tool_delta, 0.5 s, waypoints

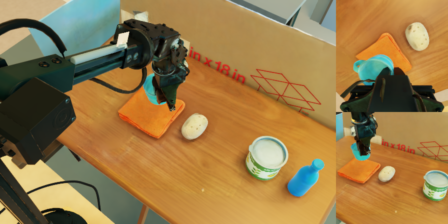R -10 471 360, -2 99 14, 34 14 -93, 5. Camera 564, 0 83 56, 100 0 0

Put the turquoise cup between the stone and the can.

R583614496499500514495
